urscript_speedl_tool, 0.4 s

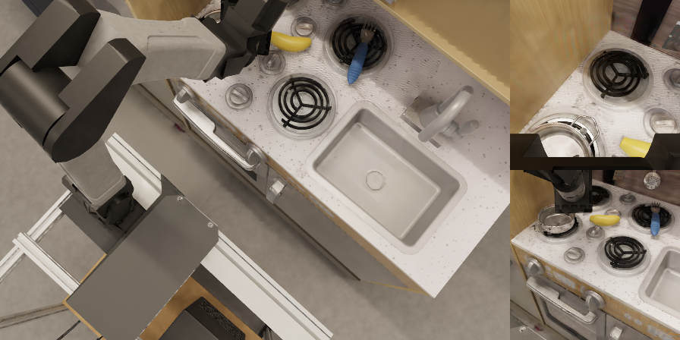R -13 765 403, 9 68 72, 99 1 -14, 37. Camera 884, 0 98 19, 100 0 0

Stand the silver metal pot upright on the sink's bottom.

speedl(in_tool([-0.001, 0.000, 0.000, 0.00, 0.00, 0.00]), a=5)
rq_move(125)
